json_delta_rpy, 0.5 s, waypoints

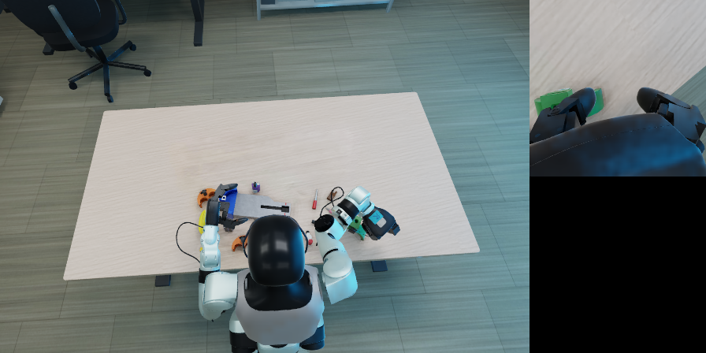R 216 -363 108, 15 -28 -95, -62 -78 13, 44, tips -13 55 128, -13 107 126, -47 42 56. L 276 103 224, 29 -96 -5, 88 25 40, 94, tips 19 25 124, 20 135 130, 46 40 54. Camera -112 27 1105, 47 -1 -88, -5 -100 -2

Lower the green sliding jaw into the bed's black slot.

{"right": {"position": {"x": 30.4, "y": 62.4, "z": -12.9}, "rotation": {"roll": 10.2, "pitch": 0.2, "yaw": 6.2}, "grip": 0.52, "thumb": {"thumb_x": 0.0, "thumb_y": 0.1, "thumb_z": 0.0}, "index": {"index_x": 0.2, "index_y": -0.8, "index_z": -0.1}}, "left": {"position": {"x": 0.1, "y": 0.1, "z": 0.1}}}
